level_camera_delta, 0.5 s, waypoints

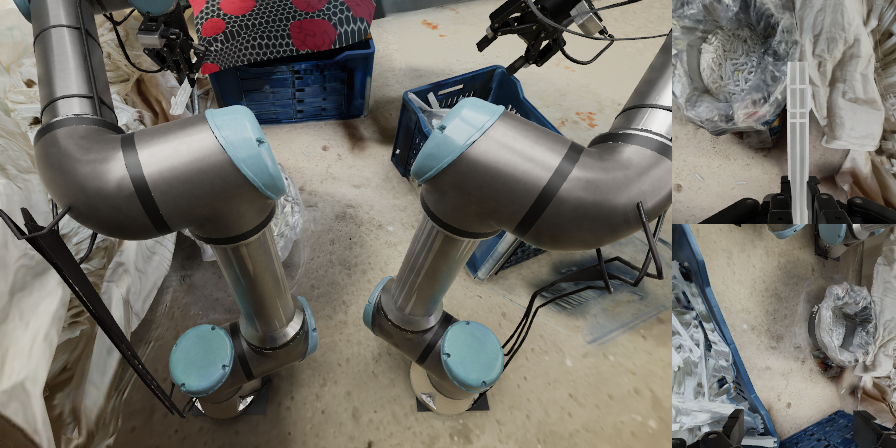R 307 477 667, -58 82 -1, -82 -58 -2, 88. L -327 593 746, 1 100 0, -100 1 8, 15. Camera 934, 1 85 53, 100 -1 0

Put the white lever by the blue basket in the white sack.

R500500500500500500499 L338603539499475510485
